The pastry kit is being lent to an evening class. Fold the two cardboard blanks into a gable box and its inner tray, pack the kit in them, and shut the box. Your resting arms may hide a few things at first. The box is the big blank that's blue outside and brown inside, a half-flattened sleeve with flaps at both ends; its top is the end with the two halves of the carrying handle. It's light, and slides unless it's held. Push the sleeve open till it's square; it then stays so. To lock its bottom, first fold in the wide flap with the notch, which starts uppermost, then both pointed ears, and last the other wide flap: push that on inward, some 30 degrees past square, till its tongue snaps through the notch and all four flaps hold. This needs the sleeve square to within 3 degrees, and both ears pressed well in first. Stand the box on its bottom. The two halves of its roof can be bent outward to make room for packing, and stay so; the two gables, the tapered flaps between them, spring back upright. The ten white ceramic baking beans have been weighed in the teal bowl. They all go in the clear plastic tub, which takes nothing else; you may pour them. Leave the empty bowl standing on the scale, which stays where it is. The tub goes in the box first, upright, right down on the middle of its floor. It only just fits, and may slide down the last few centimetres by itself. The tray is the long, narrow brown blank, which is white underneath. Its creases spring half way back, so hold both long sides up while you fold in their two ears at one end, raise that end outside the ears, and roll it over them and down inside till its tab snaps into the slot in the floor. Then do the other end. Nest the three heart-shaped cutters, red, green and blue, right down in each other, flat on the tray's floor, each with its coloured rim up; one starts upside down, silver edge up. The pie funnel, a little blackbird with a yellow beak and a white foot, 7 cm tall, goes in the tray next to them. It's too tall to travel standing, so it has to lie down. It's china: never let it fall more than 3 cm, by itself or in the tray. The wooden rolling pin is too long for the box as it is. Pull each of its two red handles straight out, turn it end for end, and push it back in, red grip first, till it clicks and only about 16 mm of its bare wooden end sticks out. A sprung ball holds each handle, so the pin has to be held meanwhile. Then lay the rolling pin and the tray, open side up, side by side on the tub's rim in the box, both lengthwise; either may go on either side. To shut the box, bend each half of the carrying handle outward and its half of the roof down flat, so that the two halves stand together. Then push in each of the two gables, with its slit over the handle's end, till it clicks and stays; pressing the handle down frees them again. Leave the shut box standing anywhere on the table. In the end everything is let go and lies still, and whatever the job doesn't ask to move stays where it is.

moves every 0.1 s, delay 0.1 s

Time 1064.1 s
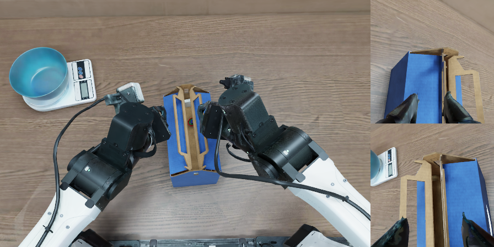C569 R507661320456570556587548508042 L478663320526559576585449510020

R488503502494495481513 L495509485510516506500
R487502504493495480518 L504509484514520508500
R487503505493495479513 L507507485516520509500
R487503506494496479518 L509506486517520509495
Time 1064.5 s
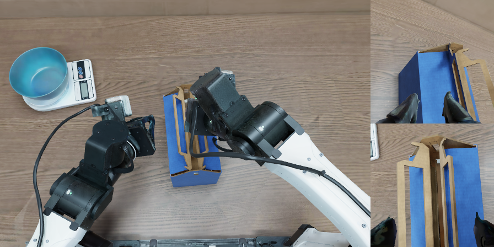C569 R503662319468585543595531508064 L474664316534551579588453493020

R487504506494495479513 L508508486516520510495
R491504506493496479518 L508507485516520510500
R494503506493496479512 L510507485517520510500
R496502507497497485506 L511506484517520510500
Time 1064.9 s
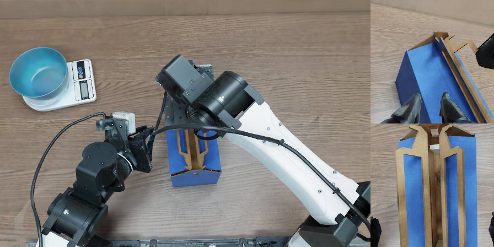C569 R500663319488595530599510509088 L475667311545539580588464468016

R496502507501498492500 L511507484517520510500
R500502505503498496500 L511505484518520509495
R501502503502498497500 L511506483517521509495
R502503502502498496500 L511507482517521510500
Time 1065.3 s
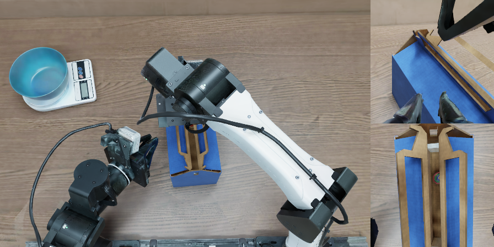C569 R499662320494596528599503510090 L477668307556528578583479447012

R501503502502498497500 L512505481518522509500
R501503501501498497500 L513505481519522509500
R501504501 L513505480518522509500
R501504501 L513507479518522509500
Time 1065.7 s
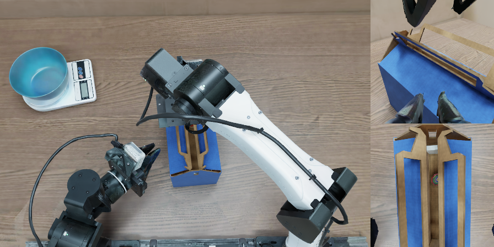C569 R499662320495596529599501512090 L479670302568520570572498431011

R500504500 L512506480518523509500
R500504500 L512507479517523509500
R500504500 L512506478518523508500
R500504499 L512506477518523508500
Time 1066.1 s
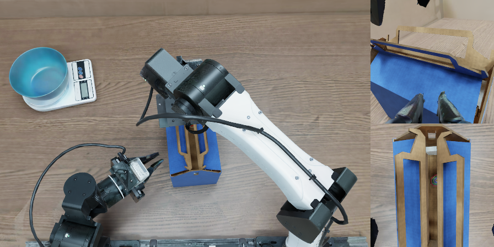C569 R499662320496595529599501512090 L482673297579516560557517420011

R500503499 L511505477518523508500
R500503500 L511503478519522508495
L510502480518521507495
L508502484514517505500
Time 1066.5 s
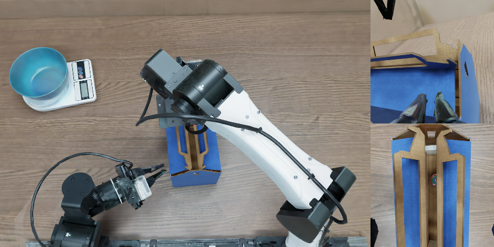C569 R499663320496596529599500512090 L485674292588514546539536415004

L506501486511514504496
L506501487510512503500
L505502488509512503500
L505503489508511503500
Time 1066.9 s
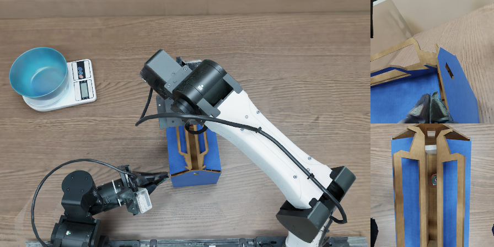C569 R499663320496596529599500512090 L487674288593512536525549417000

L504503490506510502500
L503500493504507501500
L502500495502505501500
L502500497500504500500
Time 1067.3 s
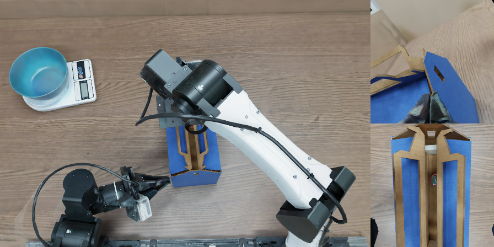C569 R499663320496596529599500512090 L488675285595513529518556419000

L501498499
L501498499
L501497500
L501497500
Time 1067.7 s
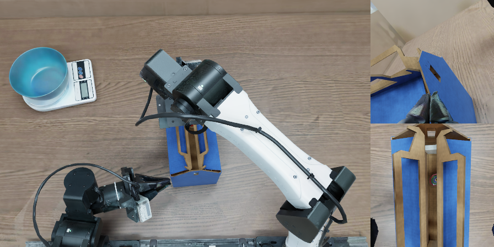C569 R499663320497596529599500512090 L488676285595513527516556418000

L501496500
L500496501
L500496501
L500496501
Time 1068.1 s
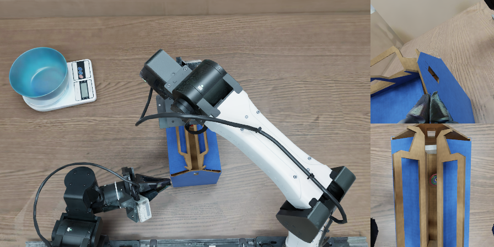C569 R499663320496596529599500512090 L488676284596513526515555418000

L500496501
L500498501
hold
hold
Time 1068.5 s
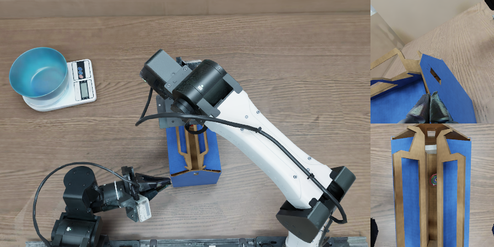C569 R499663320496596529599500512090 L488675285596513526515556418000

hold
R499507496
R498515492
R500517491
R501510492
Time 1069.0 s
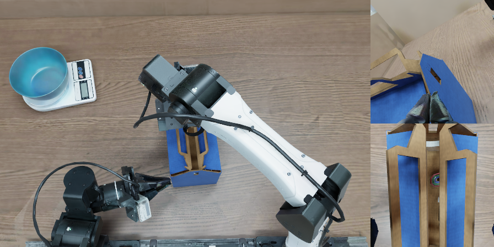C569 R498670320499596527599498513090 L488675285596513526515556418000

R501503496503501504500
R500501497504501504500
R501496497503501503500
R502491496503501503500
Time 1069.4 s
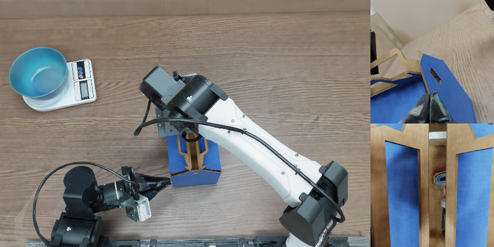C569 R498677320499596526599498513090 L488675285596513526515555418000

R501486497503501503500
R501485497503501503500
R500485497503501504500
R500484497503501504500
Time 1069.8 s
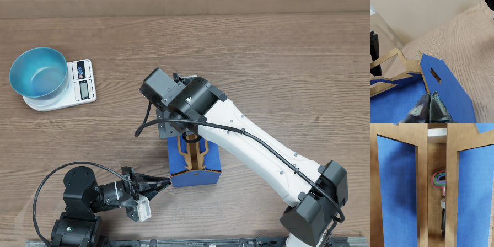C569 R498678320499596526599498513090 L488675285596513526515555418000

R502488497502501503486
R503494497501501501486
R503500498500501500477
R503503498500501499484
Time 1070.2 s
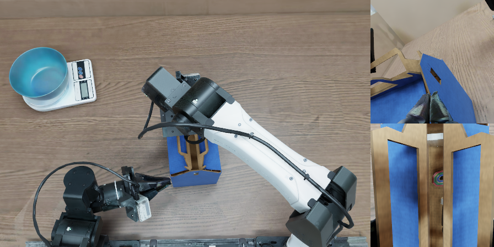C569 R498674319496596529599500512073 L488675285596513526515555418000

R502503498500500499478
R501502499500500499484
R501501500500500500477
R501500500501500500484
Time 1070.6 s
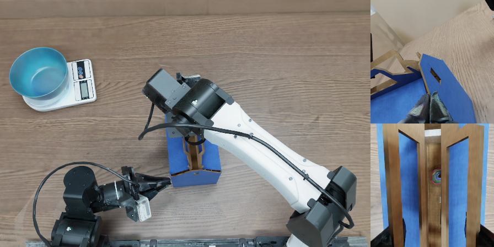C569 R499675318497596528599500512042 L488675285596513526515555418000

R501505500501500500478
R501510500501500500484
R501516499500500499489
R501518499
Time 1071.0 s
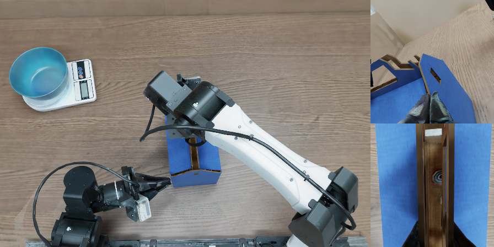C569 R499677319496596529599501512015 L488675285596513526515555418000

R501514499
R503513499
R503513500
R503512500
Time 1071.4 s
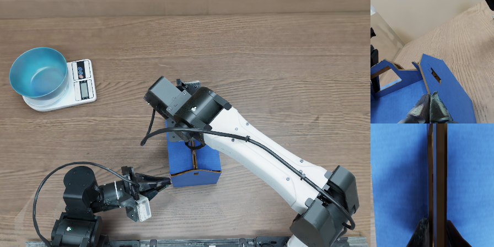C569 R499681318496596529599500513012 L488675285596513526515555418000

R502511500
R501511501
R500512502
R500512502500501499500
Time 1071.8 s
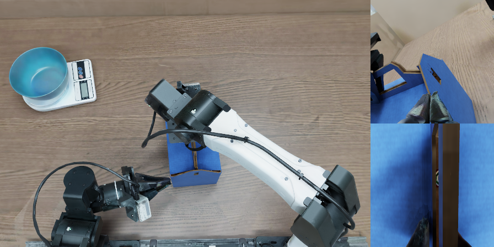C569 R499684318496596529599501513012 L488675285596513526515555418000

R501510502
R502508501
R502507501
R502507501
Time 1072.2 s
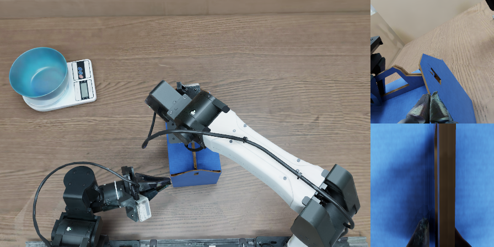C569 R498685319495595529599501512012 L488675285596513526515555418000

R502507501
R502506501
R502505501499500499488
R502504501499500499488
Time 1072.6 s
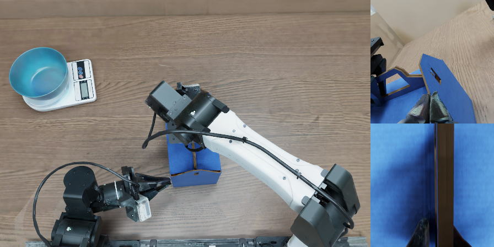C569 R499685319496595529599501512009 L488675285596513526515555418000

R500502501499500500495
R499501501500500500495
R498500501500499500495
hold
hold
R498500501
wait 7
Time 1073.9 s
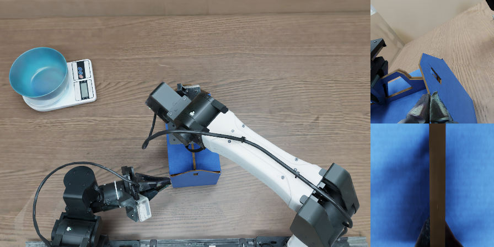C569 R499686319497596529599500512006 L488675285596513526515555418000

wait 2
L513507498499500501500
R500499500 L526513497497501501500
R500498500 L533518498494499501500
R500498500 L532522504490495502500
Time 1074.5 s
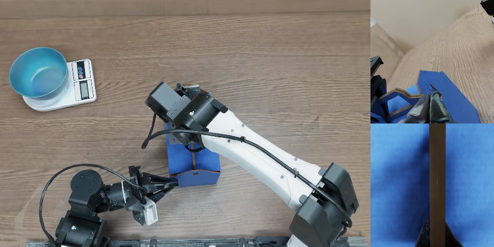C569 R499686319497596529599500512006 L494673283597510522511561421000

R500497500 L521514513490492501500
R500497500 L511508519490491501500
R500497499 L502504520491493500500
R500497499 L500496517493496499500
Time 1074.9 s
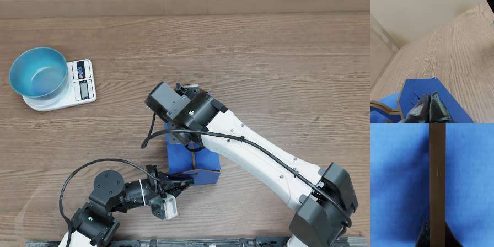C569 R499686319497596529599500513006 L501677286596514525514554417000

R500497499 L499493515494498498500
R500497499 L498493513494499497500
R501497499 L499496509494501497500
R501497500 L501499505494503498500
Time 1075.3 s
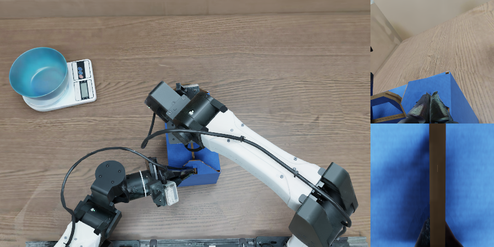C569 R498686319497596529599500513006 L501677292595514528518548414000

R500498499 L501499501496503498500
R500498499 L501497499498502498500
R500498500 L500498499
hold
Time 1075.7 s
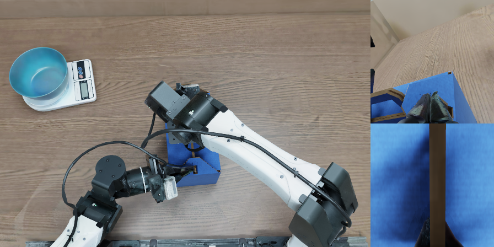C569 R499686319497596529599499513006 L501677293596514526517544412000

L491498494502500500500
R499498499 L481497489504500501500
L471495496501500500500
L467492503498502499500
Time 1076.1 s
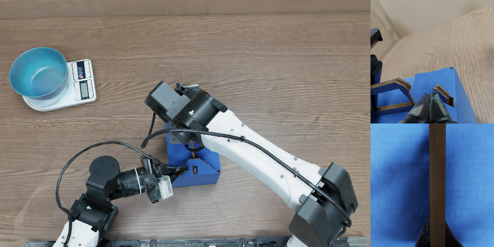C569 R499686319497596529599499513006 L496676293595515529520543412000

L467490507495505498500
L482485501500508497500
L491485508499509495500
L493491518492508495500
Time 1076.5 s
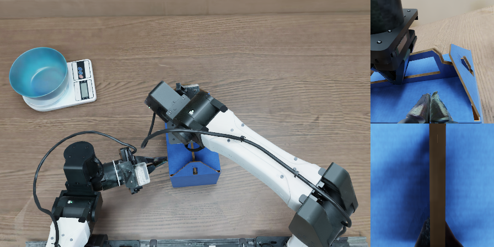C569 R499686319497596529599500513006 L486675298594516531524535409000

L493494519490506496500
L495494523490505495500
L497493527489505494500
L498495523489504495500
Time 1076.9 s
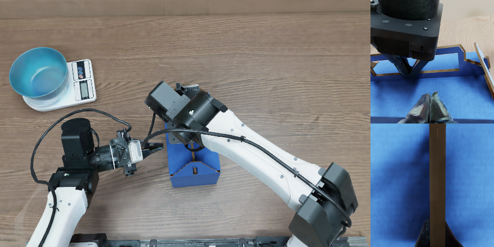C569 R499686319497596529599500513006 L483675307595517525522518404000

L497497524487503495500
L497495529485503494500
L497496525488502494500
L497496526487502494500
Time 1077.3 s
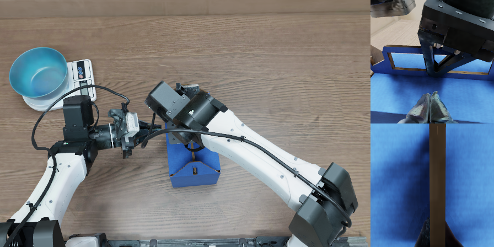C569 R498686319497596529599500513006 L482676318596517522522501402000

L497496529483502493500
L498495525486502494500
L499496524484503494500
L501495527481503493500
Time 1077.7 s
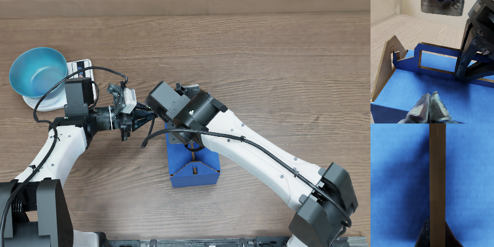C569 R498686319497596529599500513006 L480677328597517519522482404000

L499495537482503493500
L498496538480502492500
L498495527487502493500
L507497525488502493500
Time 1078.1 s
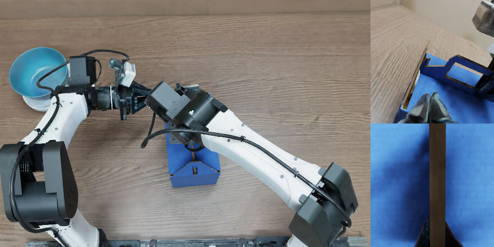C569 R498686319497596529599500513006 L480678340598517514520460411000

L515498527487501493500
L514498520486501494500
L528501503483503495500
L538502496489503496500
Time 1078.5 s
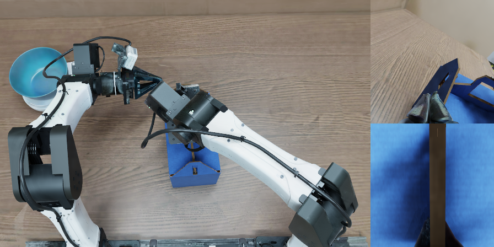C569 R498686319497596529599500513006 L482678350598514515520455413000

L534506491488503497500
L531510485482501499500
L527506489489500500500
L520502487494500500500
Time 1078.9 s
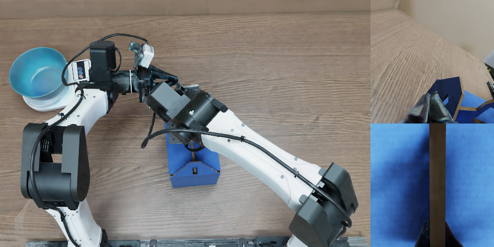C569 R498686319496596528599500513006 L492678350599512512516453413000

L513499482497500501500
L505497480500499501500
L504493479505500501500
L504494481507501501500
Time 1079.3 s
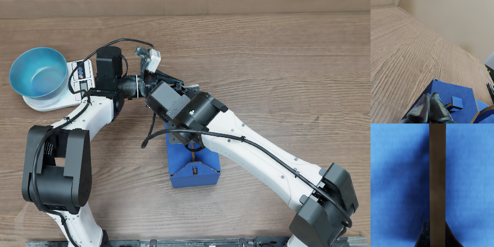C569 R499686318496596528599500513006 L495680347598513513518451415000

L504497482508501502500
L505498486506501502500
L505497488505502501500
L505496490504502500500
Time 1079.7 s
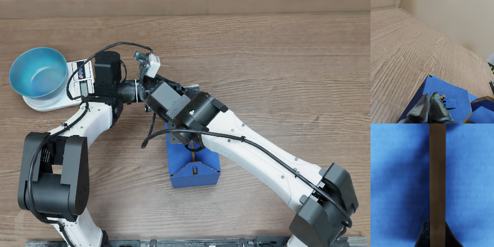C569 R499686318496596528599500513006 L494680345598514515520455413000

L505496490504502500500
L497497496501502500500
L489497502498501500500
L478495506498501499500
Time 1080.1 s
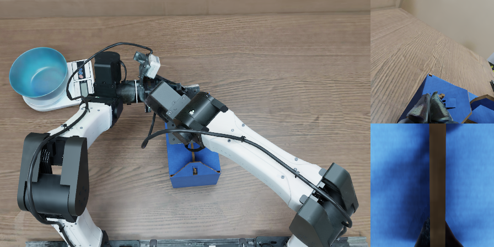C569 R499686318496596528599500513006 L494680344598514515520454414000

L473492507500501498500
L475491508503502497500
L480493505504503497500
L484495502504504497500
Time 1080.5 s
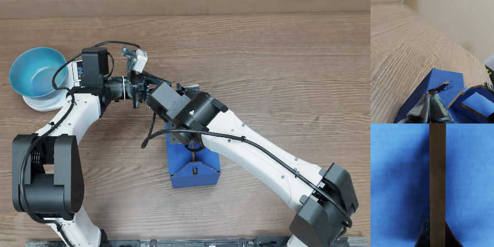C569 R499686318496596528599500513006 L486678346598516515521447418000

L486495502506504498500
L489494503508504498500
L490494504509503498500
L490495504509503497500
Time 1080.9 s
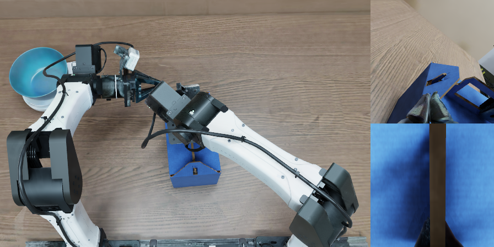C569 R499686319497596529599500513006 L482677345598516513520443420000

L490496504507502497500
L490496504507502497500
L493497504506501497500
L496497505507501497500
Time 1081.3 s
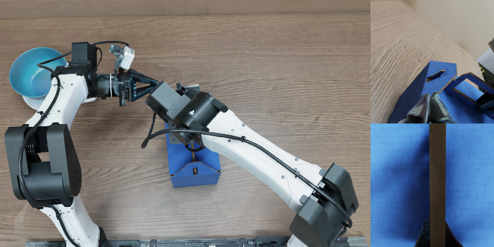C569 R499686319497596529599500513006 L479676345598516512519444419000

L498498504505501497500
L498498503503501497500
L498498503502501497500
L498499503501501497500
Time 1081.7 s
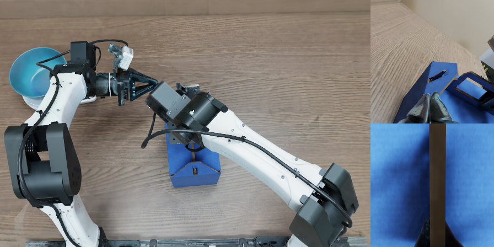C569 R499686319497596529599500513006 L479676346598515512518448416000

L498500502
hold
hold
hold
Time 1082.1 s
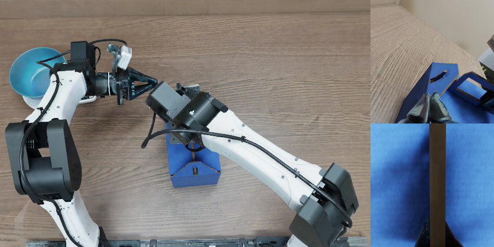C569 R499686319497596529599500513006 L479676347598513511517449416000

hold
hold
hold
hold
